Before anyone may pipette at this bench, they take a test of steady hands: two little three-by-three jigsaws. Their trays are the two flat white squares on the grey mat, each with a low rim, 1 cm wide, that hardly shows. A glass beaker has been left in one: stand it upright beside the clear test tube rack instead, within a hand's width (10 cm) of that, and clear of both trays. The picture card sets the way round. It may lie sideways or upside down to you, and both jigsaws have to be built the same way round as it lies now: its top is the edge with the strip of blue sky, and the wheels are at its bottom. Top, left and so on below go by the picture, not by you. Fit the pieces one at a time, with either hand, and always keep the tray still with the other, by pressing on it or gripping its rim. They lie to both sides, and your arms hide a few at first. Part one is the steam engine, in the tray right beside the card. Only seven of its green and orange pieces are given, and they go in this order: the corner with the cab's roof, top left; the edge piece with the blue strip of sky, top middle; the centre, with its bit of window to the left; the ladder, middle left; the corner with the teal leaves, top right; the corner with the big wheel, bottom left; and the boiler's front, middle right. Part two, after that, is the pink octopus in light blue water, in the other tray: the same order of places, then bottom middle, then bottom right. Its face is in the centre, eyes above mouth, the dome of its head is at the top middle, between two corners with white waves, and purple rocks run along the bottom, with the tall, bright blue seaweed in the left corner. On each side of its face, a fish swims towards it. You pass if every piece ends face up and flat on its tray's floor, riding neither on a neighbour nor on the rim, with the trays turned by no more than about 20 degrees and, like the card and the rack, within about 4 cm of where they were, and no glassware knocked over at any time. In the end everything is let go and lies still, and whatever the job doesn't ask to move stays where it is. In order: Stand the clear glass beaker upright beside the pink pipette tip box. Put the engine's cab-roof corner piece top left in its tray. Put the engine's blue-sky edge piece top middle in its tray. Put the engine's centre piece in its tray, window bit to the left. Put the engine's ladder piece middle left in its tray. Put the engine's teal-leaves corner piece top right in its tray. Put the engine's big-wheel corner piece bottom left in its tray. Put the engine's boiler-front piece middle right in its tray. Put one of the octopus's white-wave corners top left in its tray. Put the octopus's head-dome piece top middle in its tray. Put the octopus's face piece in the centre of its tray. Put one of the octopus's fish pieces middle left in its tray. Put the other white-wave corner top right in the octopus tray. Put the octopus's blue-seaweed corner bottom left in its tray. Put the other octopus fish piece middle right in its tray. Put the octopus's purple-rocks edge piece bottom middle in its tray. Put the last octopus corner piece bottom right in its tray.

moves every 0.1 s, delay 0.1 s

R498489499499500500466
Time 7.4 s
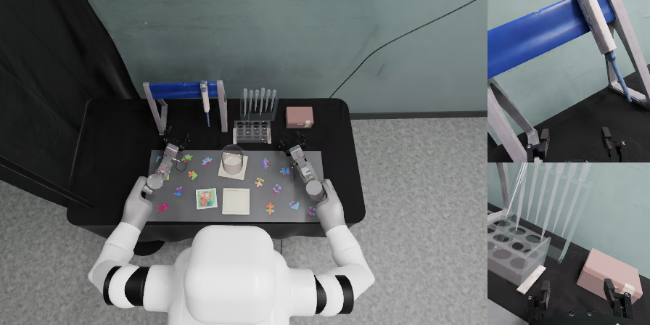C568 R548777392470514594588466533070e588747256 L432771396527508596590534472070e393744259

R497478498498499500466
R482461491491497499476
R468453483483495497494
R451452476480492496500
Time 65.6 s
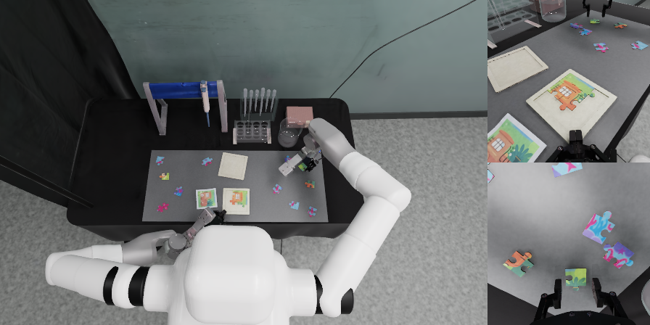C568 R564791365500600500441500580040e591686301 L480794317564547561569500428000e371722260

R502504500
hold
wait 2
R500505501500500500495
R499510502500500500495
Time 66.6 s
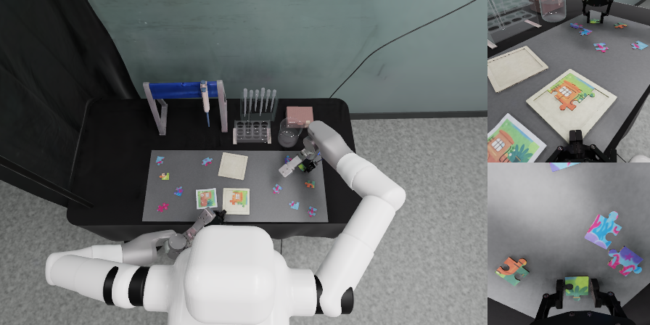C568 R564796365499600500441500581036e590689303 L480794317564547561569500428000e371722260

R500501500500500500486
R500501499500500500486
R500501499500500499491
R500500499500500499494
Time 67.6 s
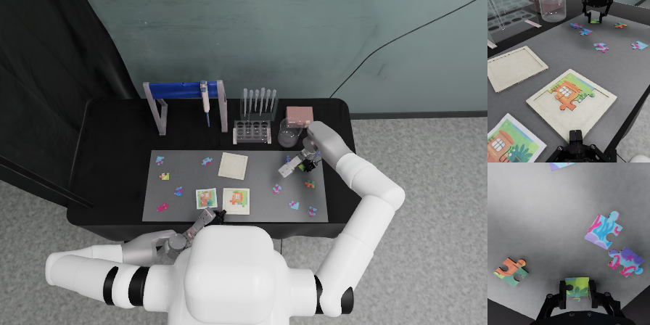C568 R564796365500600500440500580028e590688303 L480794317564547561569500428000e371722260

R478485486500477500500
R468490479501460500500
R461496472500453501500
R461497473500453501500
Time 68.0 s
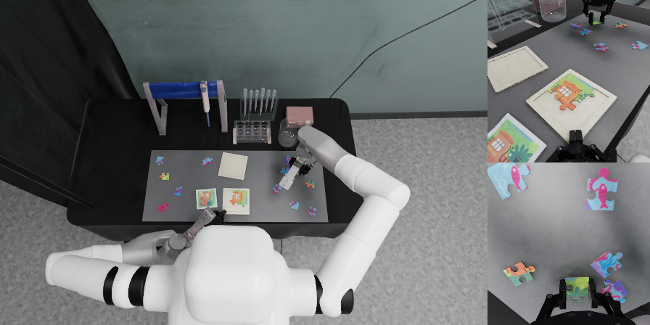C568 R555792358501600500413501550028e590684302 L480794317564547561569500428000e371722260

R461497473500454500500e496501503
R461497473500454500500e495503503
R457498472499454502500
R459499471499453501500
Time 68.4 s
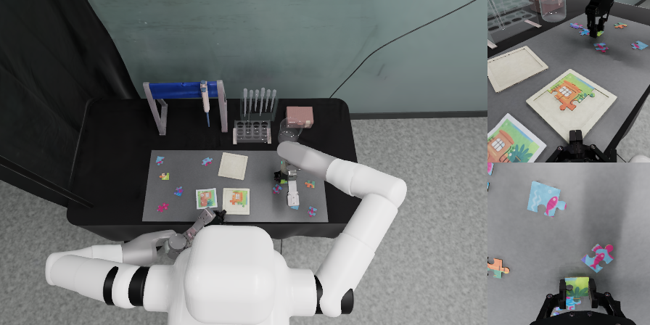C568 R540792347501600500401501484028e588683303 L480794317564547561569500428000e371722260

R459499472500453501500
R459499471499454501500
R459498471499454501500
R459498471500454501500
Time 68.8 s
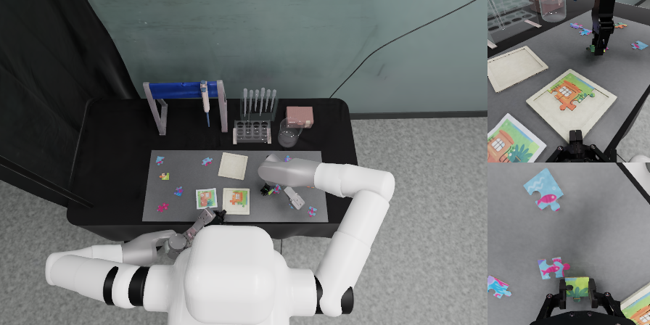C568 R525792337501600500434501425028e582684307 L480794317564547561569500428000e371722260

R459499470500454501500e464482513
R460499470499453500500e453471514
R466497475501470498500
R466498476501488499500
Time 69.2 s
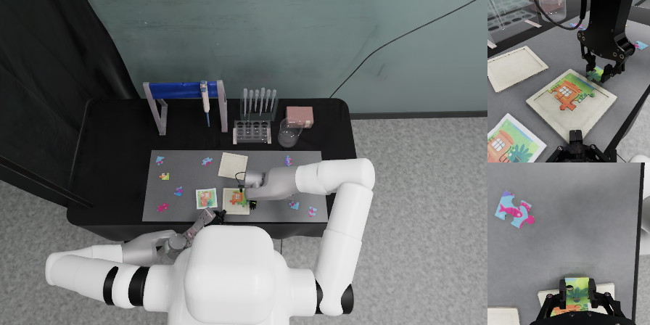C568 R509792326500600500491500400028e570679312 L480794317564547561569500428000e371722260

R474503482500496501500
R484507489e480497503
R494505497e486492501
R498500504
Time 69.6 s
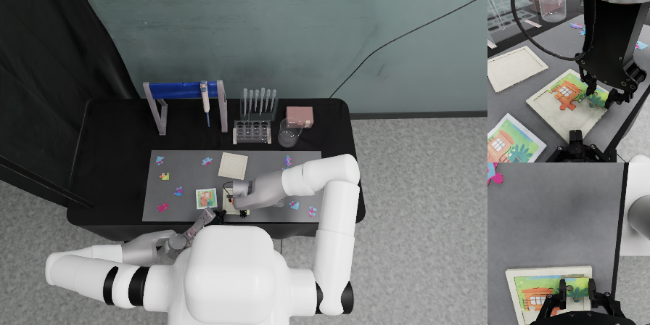C568 R500794319500600499498499400028e562680314 L480794317564547561569500428000e371722260

R499498504
R498499502
R498499503
R498499502
R498499502
R499499501
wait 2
